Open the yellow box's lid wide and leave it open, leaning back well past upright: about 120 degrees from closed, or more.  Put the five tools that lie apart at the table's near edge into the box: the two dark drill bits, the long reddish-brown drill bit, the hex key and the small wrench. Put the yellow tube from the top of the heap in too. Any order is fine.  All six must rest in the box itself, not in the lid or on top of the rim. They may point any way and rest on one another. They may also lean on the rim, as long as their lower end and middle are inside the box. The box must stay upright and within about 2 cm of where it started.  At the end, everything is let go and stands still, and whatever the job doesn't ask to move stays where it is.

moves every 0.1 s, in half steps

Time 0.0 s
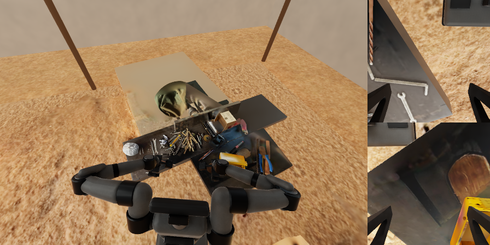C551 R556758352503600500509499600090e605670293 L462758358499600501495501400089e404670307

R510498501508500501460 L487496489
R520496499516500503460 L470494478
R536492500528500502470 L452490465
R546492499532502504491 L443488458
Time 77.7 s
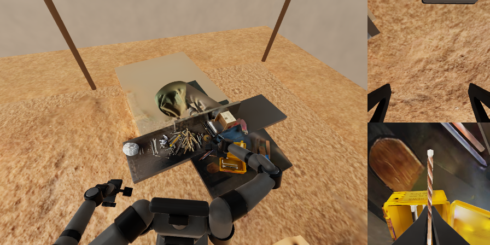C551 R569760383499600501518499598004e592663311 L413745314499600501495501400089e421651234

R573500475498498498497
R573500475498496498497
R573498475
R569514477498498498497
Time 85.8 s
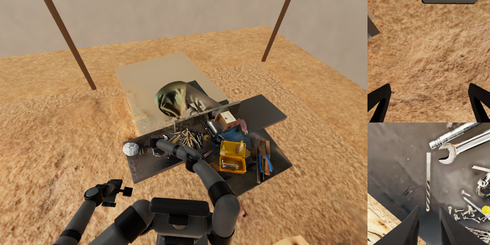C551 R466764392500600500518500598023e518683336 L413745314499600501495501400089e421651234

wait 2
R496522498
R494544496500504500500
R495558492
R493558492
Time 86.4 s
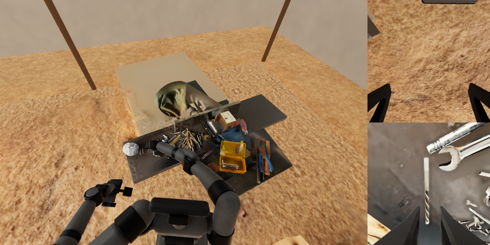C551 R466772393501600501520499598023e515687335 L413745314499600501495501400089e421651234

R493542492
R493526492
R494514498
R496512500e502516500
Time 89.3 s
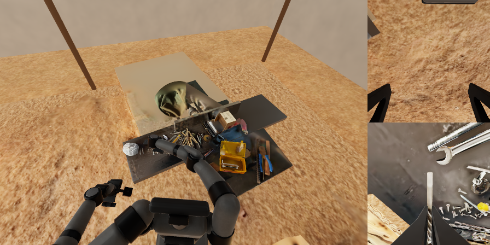C551 R465760393499600502520499598005e520684337 L413745314499600501495501400089e421651234

R500500498
hold
hold
R518500503500500500504
R536500506
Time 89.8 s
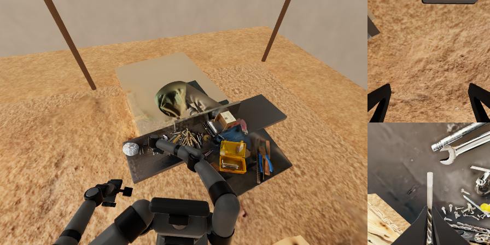C551 R466761391498600500519500598005e522684337 L413745314499600501495501400089e421651234

R563500514
R578500521
R580498523
R580498523502500498500
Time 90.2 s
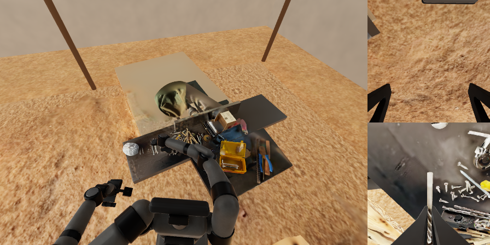C551 R479761393499600499520501598005e534684339 L413745314499600501495501400089e421651234

R578498521
R575496517
R575496513
R575496513502498500500
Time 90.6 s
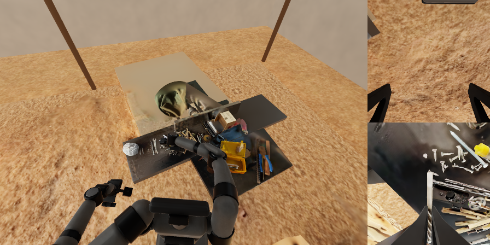C551 R492761395499600499520501598005e545683340 L413745314499600501495501400089e421651234

R577498511
R579498509
R576496505
R576496503
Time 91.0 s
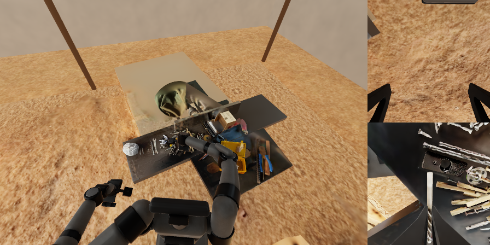C551 R508761396499600499519501598005e559681337 L413745314499600501495501400089e421651234

R576496499502498498500
R576496499
R574496495
R576496493
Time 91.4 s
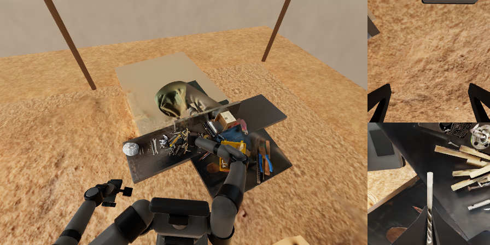C551 R523761394500600498518502598005e569678333 L413745314499600501495501400089e421651234

R576496491
R576496491
R573494489504498500500
R571496487
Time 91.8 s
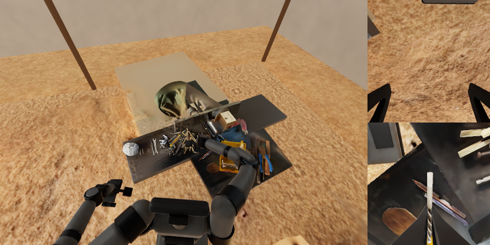C551 R537761390500600499517502599005e579674326 L413745314499600501495501400089e421651234

R573496485
R573496483
R571494483
R571494483
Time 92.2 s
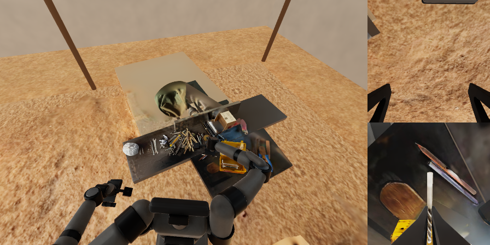C551 R549761386500600498517502599005e587671320 L413745314499600501495501400089e421651234

R571494483504498500500
R571496483
R573494483
R571494483
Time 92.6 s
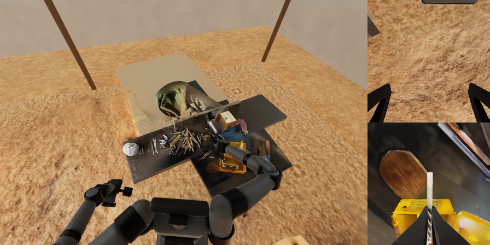C551 R564760381499600498516502599005e594667311 L413745314499600501495501400089e421651234

R573494485
R573494485
R573494483
R573496483502498498500
